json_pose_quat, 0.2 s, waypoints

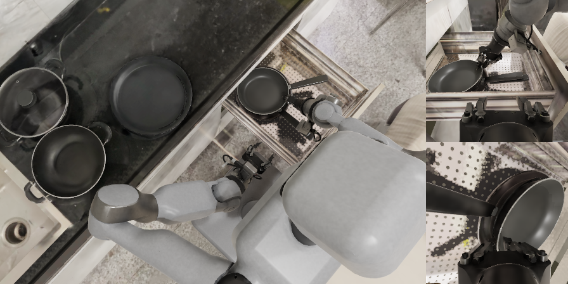R 242 -423 155, 53 -16 -83, 82 35 45, 14. L 160 -183 279, -1 -80 -60, -100 1 0, 56. Camera 171 96 1491, 12 -13 -98, -74 -67 0
{"right": {"position": [0.242, -0.423, 0.155], "rotation": [0.272, 0.563, 0.775, 0.095], "gripper": 0.014}, "left": {"position": [0.160, -0.183, 0.279], "rotation": [0.317, 0.628, -0.637, 0.315], "gripper": 0.056}}

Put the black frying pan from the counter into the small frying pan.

{"right": {"position": [0.230, -0.419, 0.171], "rotation": [0.270, 0.564, 0.775, 0.095], "gripper": 0.013}, "left": {"rotation": [0.318, 0.630, -0.636, 0.313]}}
